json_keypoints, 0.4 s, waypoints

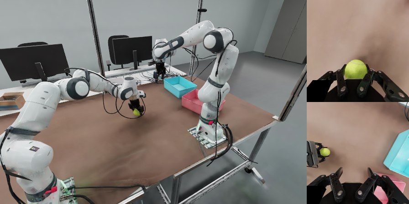R 482 -395 268, -1 1 -100, 39 -92 -1, 85. L 415 -139 44, 9 -18 -98, -86 -51 2, 66. Camera -600 267 822, 75 -41 -52, -48 -88 0
{"right": {"points": [483.1, -396.3, 388.2, 461.6, -347.1, 268.8, 502.5, -443.3, 267.6]}, "left": {"points": [405.0, -117.3, 161.6, 378.3, -161.0, 44.8, 452.6, -117.0, 43.2]}}

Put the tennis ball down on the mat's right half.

{"right": {"points": [483.0, -395.9, 387.3, 461.9, -347.1, 267.8, 503.0, -443.1, 266.9]}, "left": {"points": [407.3, -146.6, 149.9, 398.9, -178.4, 32.2, 438.7, -154.7, 32.1]}}
